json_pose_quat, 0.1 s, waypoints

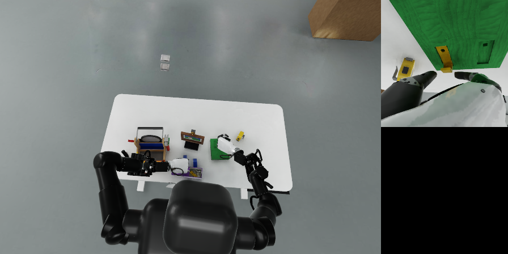R 479 -210 57, 54 -17 -82, 18 98 -8, 27, tips -19 117 201, -19 169 220, -32 110 174, -53 115 167, -72 125 156. L 286 57 57, -5 4 -100, 4 -100 -4, 25, tips 30 114 189, 33 175 200, 39 126 148, 60 131 142, 82 134 135. Camera 37 5 1247, 41 0 -91, 4 -100 1
{"right": {"position": [0.479, -0.210, 0.057], "rotation": [0.289, 0.075, 0.952, -0.067], "gripper": 0.027, "thumb": [-0.019, 0.117, 0.201], "index": [-0.019, 0.169, 0.220], "middle": [-0.032, 0.110, 0.174], "ring": [-0.053, 0.115, 0.167], "little": [-0.072, 0.125, 0.156]}, "left": {"position": [0.286, 0.057, 0.057], "rotation": [0.021, -0.999, -0.022, 0.026], "gripper": 0.025, "thumb": [0.030, 0.114, 0.189], "index": [0.033, 0.175, 0.200], "middle": [0.039, 0.126, 0.148], "ring": [0.060, 0.131, 0.142], "little": [0.082, 0.134, 0.135]}}

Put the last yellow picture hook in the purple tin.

{"right": {"position": [0.486, -0.206, 0.046], "rotation": [0.289, 0.074, 0.952, -0.070], "gripper": 0.033}, "left": {"position": [0.286, 0.061, 0.055], "rotation": [0.024, -0.999, -0.029, 0.030], "gripper": 0.000, "thumb": [0.030, 0.113, 0.190]}}
